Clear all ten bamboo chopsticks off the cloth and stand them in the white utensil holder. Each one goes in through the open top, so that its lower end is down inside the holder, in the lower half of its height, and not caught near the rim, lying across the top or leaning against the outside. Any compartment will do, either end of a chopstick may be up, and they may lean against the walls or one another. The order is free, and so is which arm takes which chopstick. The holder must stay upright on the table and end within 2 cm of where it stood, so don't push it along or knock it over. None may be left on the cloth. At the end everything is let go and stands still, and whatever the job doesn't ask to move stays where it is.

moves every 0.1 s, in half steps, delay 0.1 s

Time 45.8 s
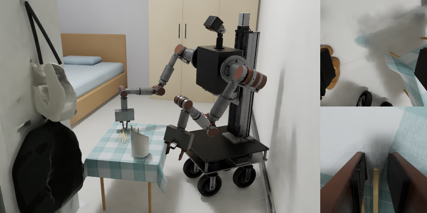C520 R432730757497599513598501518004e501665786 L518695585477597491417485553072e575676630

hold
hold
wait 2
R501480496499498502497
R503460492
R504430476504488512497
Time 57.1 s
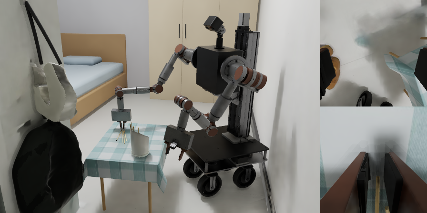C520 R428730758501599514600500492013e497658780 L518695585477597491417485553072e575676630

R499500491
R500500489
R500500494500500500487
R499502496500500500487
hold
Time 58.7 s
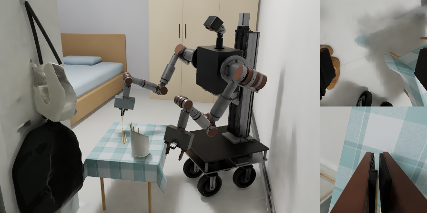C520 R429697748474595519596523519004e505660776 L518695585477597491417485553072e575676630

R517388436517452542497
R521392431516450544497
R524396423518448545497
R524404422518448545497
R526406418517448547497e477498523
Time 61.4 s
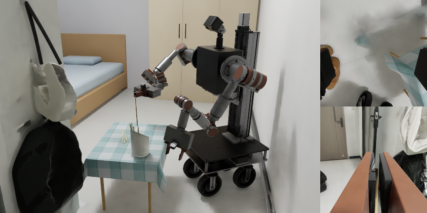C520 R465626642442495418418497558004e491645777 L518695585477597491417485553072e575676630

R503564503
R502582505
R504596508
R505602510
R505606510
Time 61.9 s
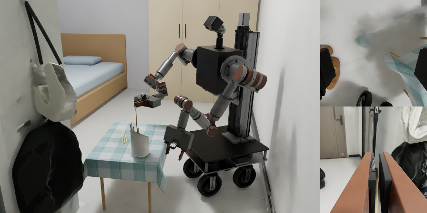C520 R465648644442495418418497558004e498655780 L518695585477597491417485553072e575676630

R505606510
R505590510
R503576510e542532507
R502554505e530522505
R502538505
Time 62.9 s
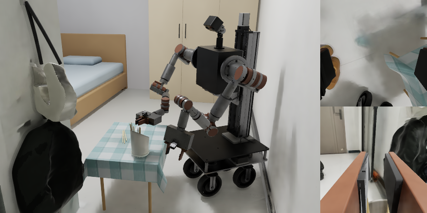C520 R466672646442495419419497558013e509665783 L518695585477597491417485553072e575676630

hold
hold
R509490516
R517482534
R520480573499508491500
R521480606496518482500
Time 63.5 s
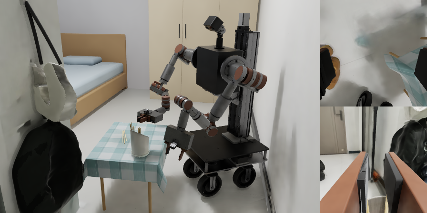C520 R469669652441496419419498559013e509668788 L518695585477597491417485553072e575676630

R506498619494530470500
R490512626491540461500
R477524622489546455500
R470534617488550451500
R464540610487554447506
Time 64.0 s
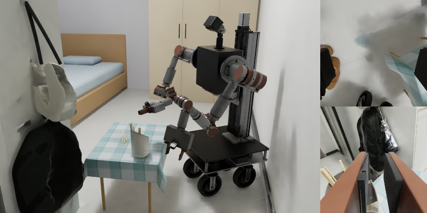C520 R465671687416518448454529584013e519677798 L518695585477597491417485553072e575676630

R462544605486556444506
R460548598487558442506
R457550595487560442500
R455552590485560441505
R453554587484560443500
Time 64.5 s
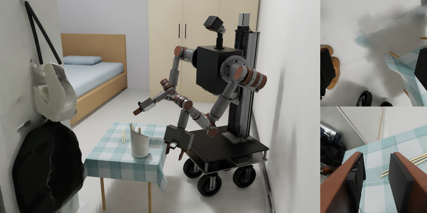C520 R454685715421561491526546585025e528677788 L518695585477597491417485553072e575676630

R452558587486560444505e449466458
R452562585486558444500e425462471
R442560583489556449500
R447570581489556449500
R449580575487550453500
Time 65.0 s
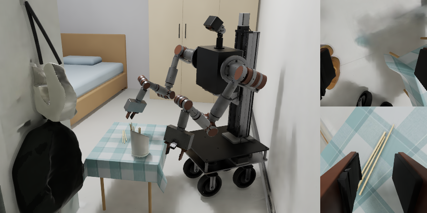C520 R441704738465592514584524549030e516668779 L518695585477597491417485553072e575676630

R448586573489546455500e412464515
R461580556493536466500e422470523
R465576545496526475500
R483562524497514486500
R491542512498506495500
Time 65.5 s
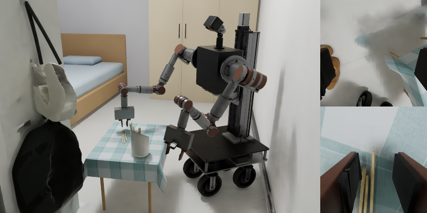C520 R432724750496599514598501522030e501661780 L518695585477597491417485553072e575676630

R499522504
R500506500
hold
hold
hold
R499500502500500500490
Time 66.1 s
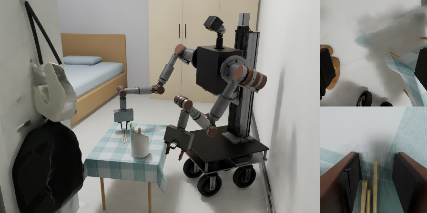C520 R431728751498599513598499520030e500660781 L518695585477597491417485553072e575676630

R499502502502500501490
R499504502
R499504502
R497504501
R497504501499502502500
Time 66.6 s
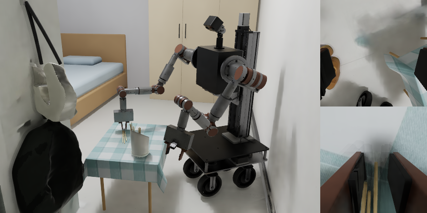C520 R431729751498599513598499520021e500660781 L518695585477597491417485553072e575676630

R499504502
R499504502
R499504502
R500504500
R500504500
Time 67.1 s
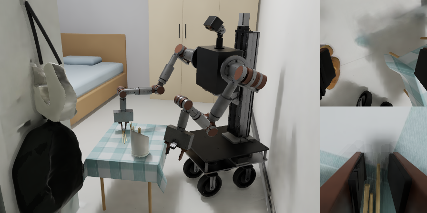C520 R431729751497599513598501520021e500661781 L518695585477597491417485553072e575676630

R499504502
R499504502
R500504500
R500504500
R499504502
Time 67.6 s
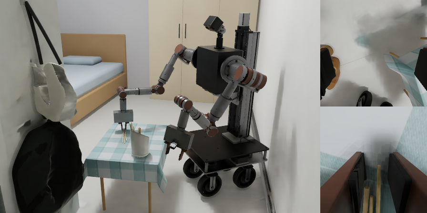C520 R431730751497599513598501520021e500661781 L518695585477597491417485553072e575676630

R500500500
R500500500
R499500502
R501498503
hold
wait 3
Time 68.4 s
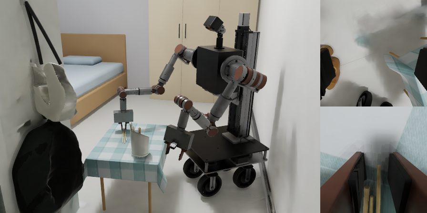C520 R431730751496599513598501519021e500661782 L518695585477597491417485553072e575676630

R501500498500500500479
R501500498500500500479
hold
hold
hold
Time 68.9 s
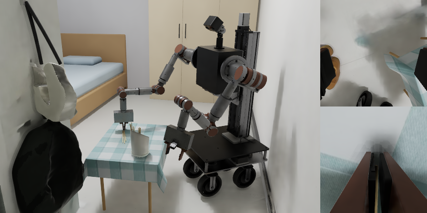C520 R431730752497599513598501519004e501661781 L518695585477597491417485553072e575676630

hold
R501478496499498502496
R501456492501496503496
R505424474503484514496
R507398458506474525496
R512388445507464534496
R514386439508458541496
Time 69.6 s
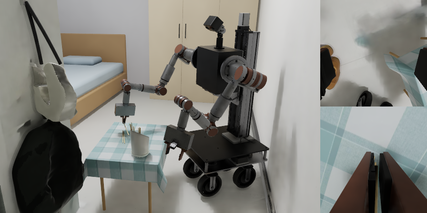C520 R432708744477596514591516537004e505663780 L518695585477597491417485553072e575676630

R516390433511454546496
R516392431510450548496e507518528
R517396430511446551496e495518538
R514398431514444554496
R518400426513444553496
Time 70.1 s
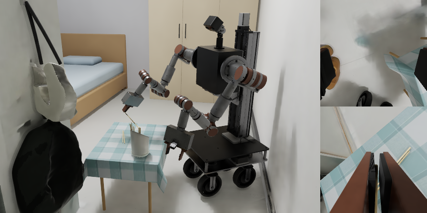C520 R436682727436576504554543572004e509667785 L518695585477597491417485553072e575676630

R519402424512442555497
R520406422514442556497
R520408422514444554497
R521410418513446553497
R523412415513446553497
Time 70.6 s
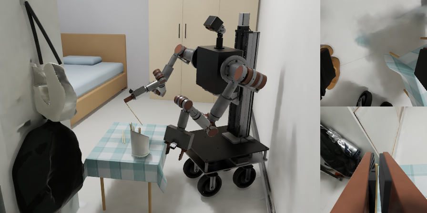C520 R441656705413537467485543589004e502668795 L518695585477597491417485553072e575676630

R525416409511448551497
R524418404510450548497
R526426399511456545497
R526428394510460542497
R531440386507466532497
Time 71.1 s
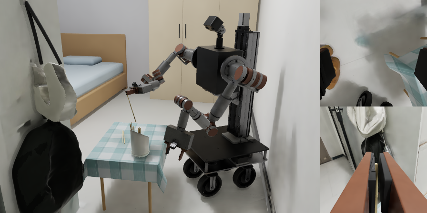C520 R449634678428504430431515571004e488658800 L518695585477597491417485553072e575676630

R530452381506474525497
R530472388503486514497e526478416
R525488401e552494408
R521500429
R518504451
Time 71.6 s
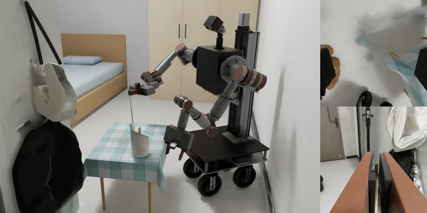C520 R457627650440497420420501560004e489650784 L518695585477597491417485553072e575676630

R509502476
R502500494
hold
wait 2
R501516503
R502534507
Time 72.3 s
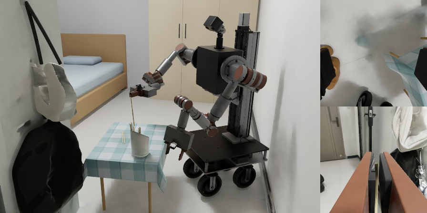C520 R458627646440496420420501560004e494651780 L518695585477597491417485553072e575676630

R505562508498500499496
R505582508
R507600509
R507604509
R507606509
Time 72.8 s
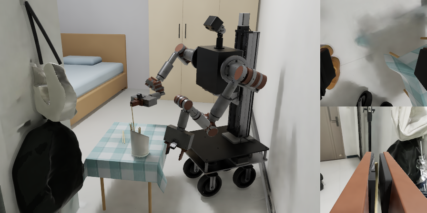C520 R459646648440495420420501560004e500660783 L518695585477597491417485553072e575676630

R510606508
R508592507
R508578507
R507554505
R506536502
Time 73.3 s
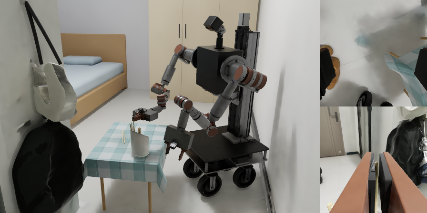C520 R461669650440496420420502560004e512669785 L518695585477597491417485553072e575676630

R502520501500500500514
R500510500500500500509
hold
hold
hold
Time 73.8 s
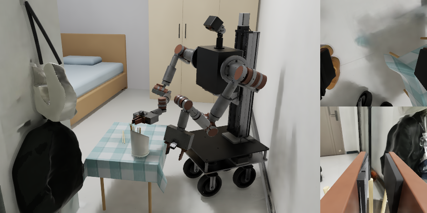C520 R461672650440496420420501560013e514670786 L518695585477597491417485553072e575676630

hold
hold
R511490517
R521482531
R522480568499508491500
R524480598497518484500
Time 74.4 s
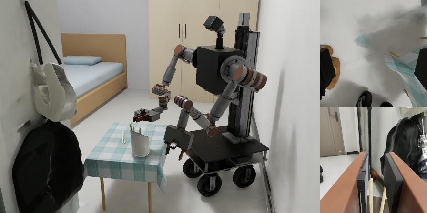C520 R464668657438497422422504562013e516673791 L518695585477597491417485553072e575676630

R512496615491530471500
R494512621488540462500
R482526619489546454500
R474534612489550449500
R466540605486556446505
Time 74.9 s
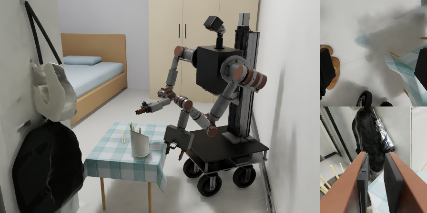C520 R461672689415519451458533585013e528680798 L518695585477597491417485553072e575676630

R464544600486558446505
R463546591484558445506
R460548586484558445505e497472437
R459552583484560443506e465464438
R452548580486560446500
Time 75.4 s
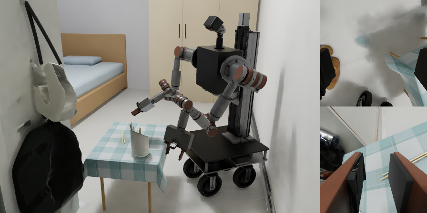C520 R452685713419557490524549584024e536677786 L518695585477597491417485553072e575676630

R453554577484560445505
R454560575484558445500e423456461
R452566574486556446500e398458482
R442566577488556451500
R449576569487552453500
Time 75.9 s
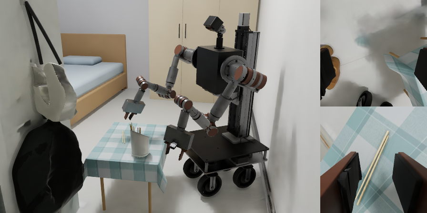C520 R439703734461591515583529547030e519666775 L518695585477597491417485553072e575676630

R453584564489546455500e402456513
R462582552491536467500e412466526
R469572540494526476500
R484556522497514486500
R490540509499506496500
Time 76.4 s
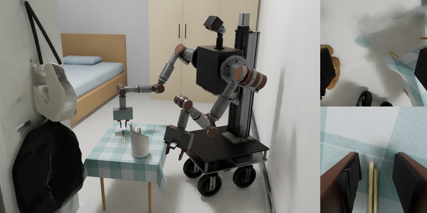C520 R430724747497599514599501514030e499656776 L518695585477597491417485553072e575676630

R499520502
R500504500
hold
hold
hold
R499502504499500502483
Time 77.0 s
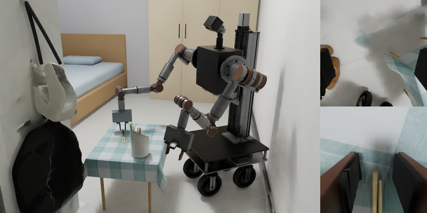C520 R429728748499599514599500513030e497655777 L518695585477597491417485553072e575676630

R499504504499500502483
R499504502500500500494
R499502502
hold
hold
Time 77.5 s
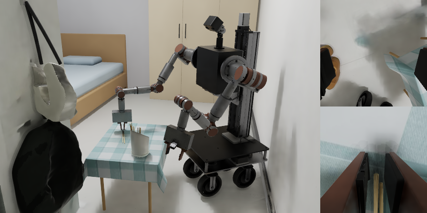C520 R429728748498599513599501512014e498656777 L518695585477597491417485553072e575676630

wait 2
R500502500
R500504500
R501504498
R501504498
hold
R500504500
R500504500
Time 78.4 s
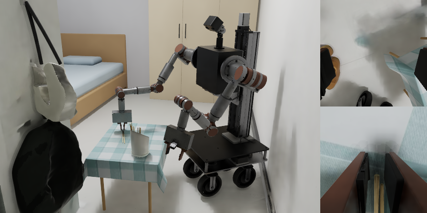C520 R429729748498599513599501513014e498656777 L518695585477597491417485553072e575676630

R500504500
R500504500
R500504500
R500504500e491498507
R500504500e491498507
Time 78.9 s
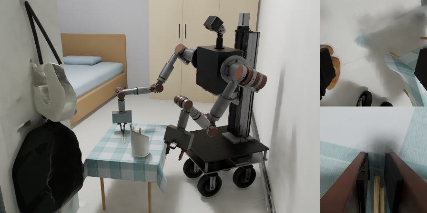C520 R429730748498599513599500512014e498656778 L518695585477597491417485553072e575676630

R500500500
R500500500
R500500500
hold
R500498500
R500496500
R501498496
R501500492
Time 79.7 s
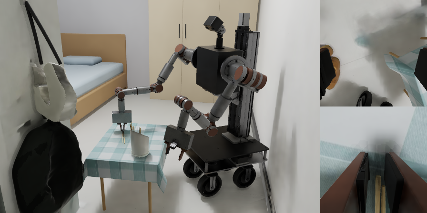C520 R429730748498599513599501512014e497656778 L518695585477597491417485553072e575676630

R502500490
R502500490
R500500494500500500486
R499502496500500500486
R501502498
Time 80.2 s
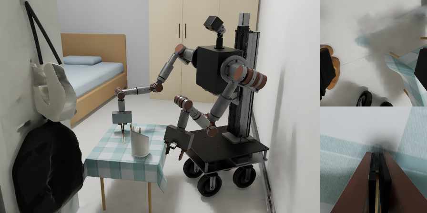C520 R429730747498599514599500512004e497655777 L518695585477597491417485553072e575676630

hold
hold
hold
R501478498499498502497
R501454496501496504497
R504422484505484515497
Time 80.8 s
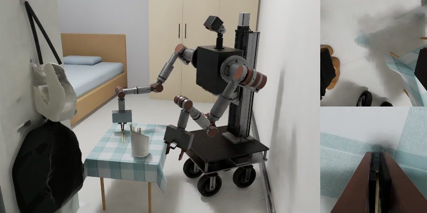C520 R429726746496599513599502513004e499656777 L518695585477597491417485553072e575676630

R506392472508472526497
R511384459509464535497
R511382451510456542497e529528513
R514384443511452546497e518528526
R515388442514448550497
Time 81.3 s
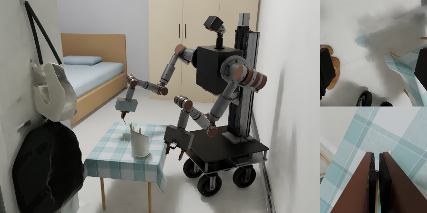C520 R431697736463592514586528544004e506661777 L518695585477597491417485553072e575676630

R519392437514444550497
R519396435513444552497
R521398429514442556497
R522402427516440555497
R523408425517442553497
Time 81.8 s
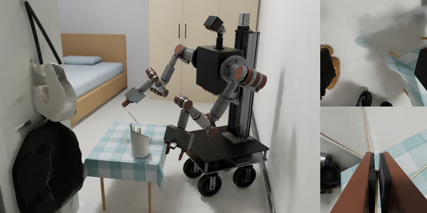C520 R437669718421561492530549582004e507667786 L518695585477597491417485553072e575676630

R524408422516442557497
R528412417514444554497
R529414415514444554497
R531418409513446552497
R530424407515450548496
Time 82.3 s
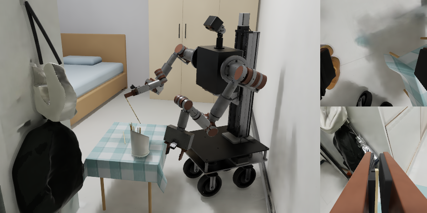C520 R445642692417516447453531583004e494663798 L518695585477597491417485553072e575676630

R533428397513454545496
R533432393510456542496
R538448384509464533496
R537458380507474528497
R536478390503486514496e529482419
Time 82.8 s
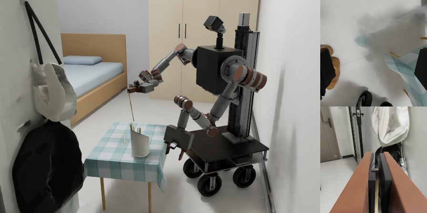C520 R455627661440497420420501560004e485651794 L518695585477597491417485553072e575676630

R530494405e553496413
R527504427
R520504450
R513500477
R505500493
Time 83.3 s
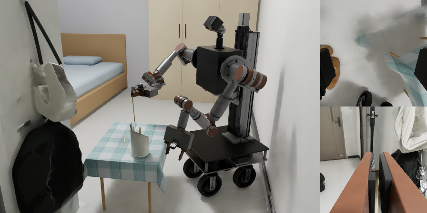C520 R461627644441497419419499559004e492649779 L518695585477597491417485553072e575676630

hold
hold
R503516499
R503532497
R504562499
R505582504
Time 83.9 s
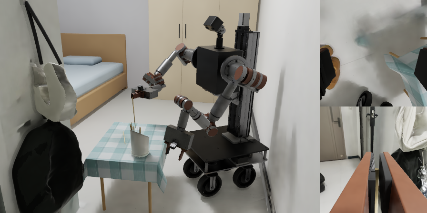C520 R461631644441496419419499559004e494651779 L518695585477597491417485553072e575676630

R506598506
R505604508
R507606509
R507606509
R505592508
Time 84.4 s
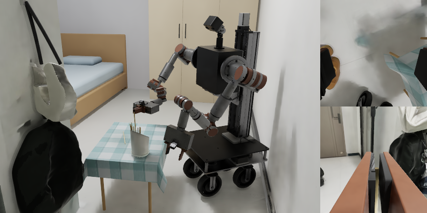C520 R463659646441496419419499559004e505663783 L518695585477597491417485553072e575676630

R505578508
R504554506
R503536503
R502518501500500500514
R502510501500500500508
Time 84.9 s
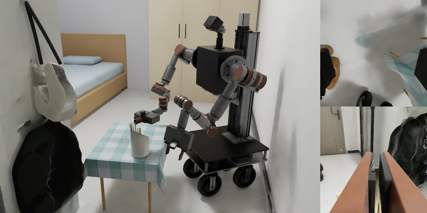C520 R463671647441496419419499559012e512668784 L518695585477597491417485553072e575676630

R500504500
hold
hold
hold
R509492516
R518484532
